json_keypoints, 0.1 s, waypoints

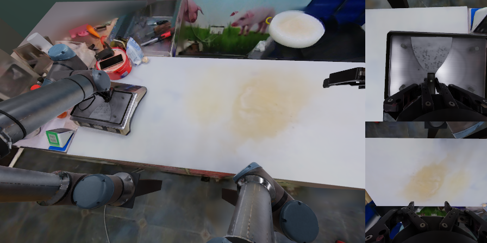R 379 -408 414, 48 1 -88, -1 100 1, 88. L 464 523 117, 2 2 -100, 5 100 2, 25. Camera 78 -10 752, 39 11 -91, 12 -99 -7
{"right": {"points": [321.5, -408.9, 519.7, 379.0, -461.4, 413.7, 378.2, -353.8, 414.6]}, "left": {"points": [460.8, 521.1, 237.3, 464.9, 545.5, 117.8, 462.5, 500.5, 117.0]}}

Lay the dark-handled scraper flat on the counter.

{"left": {"points": [460.8, 521.3, 257.3, 464.2, 533.2, 137.5, 463.1, 512.8, 137.2]}}
